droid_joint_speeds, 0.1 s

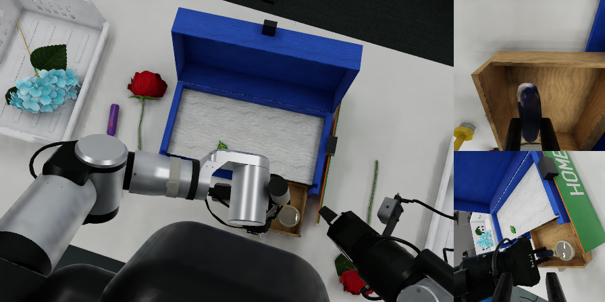R joints 5 -15 -18 -126 -66 80 -69, 261 -190 215, 43 63 -65, -24 -61 -75, 37. L joints -65 16 -74 -77 50 66 -83, 249 -69 69, -5 -18 -98, 99 9 -7, 21. Camera 168 -9 1071, 19 6 -98, 30 -95 0

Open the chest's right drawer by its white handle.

[0.00, 0.00, 0.00, 0.00, 0.00, 0.00, 0.00, 0.58, 0.05, -0.11, -0.03, 0.29, -0.01, -0.17, 0.13, 1.00]
